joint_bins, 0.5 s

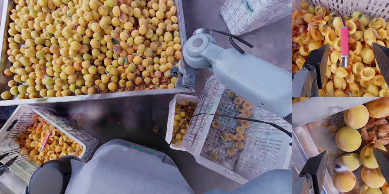R joints -121 -67 85 96 9 33 -61, 465 -58 477, 5 3 -100, -9 100 2, 56. L joints 156 -76 -102 -82 -40 -6 72, -152 638 402, 54 0 -84, 1 -100 0, 50. Camera 209 29 1146, 17 5 -98, 29 -96 0

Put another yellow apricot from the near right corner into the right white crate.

109 125 124 125 106 120 142 142 128 128 128 128 128 128 128 127
